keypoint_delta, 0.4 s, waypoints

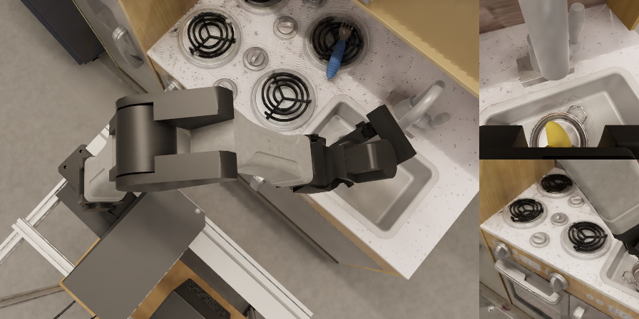R 222 793 160, 62 68 38, 50 3 -87, 23. Camera 884, 0 98 19, 100 0 0

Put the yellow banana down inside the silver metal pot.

R515510503513499480489498521
